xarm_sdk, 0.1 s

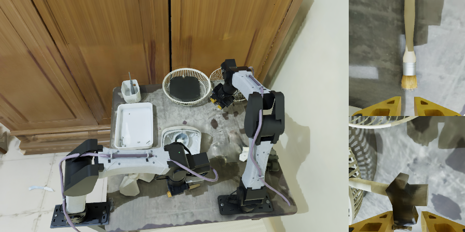R 436 -267 86, 21 16 -96, -73 -63 -26, 22. L 64 -52 77, 0 -1 -100, -97 -24 0, 10. Camera -177 -28 880, 57 -4 -82, -6 -100 0
right.set_servo_cartesian([435.9, -267.4, 85.9, -164.7, -0.8, -49.1])
right.set_gripper_position(199)
left.set_servo_cartesian([63.7, -51.7, 77.1, 179.9, -0.5, -76.0])
left.set_gripper_position(91)

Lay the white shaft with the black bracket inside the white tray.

right.set_servo_cartesian([435.9, -267.0, 86.0, -164.7, -0.7, -49.1])
right.set_gripper_position(0)
left.set_servo_cartesian([68.5, -76.8, 42.2, 180.1, -0.1, -76.0])
left.set_gripper_position(192)
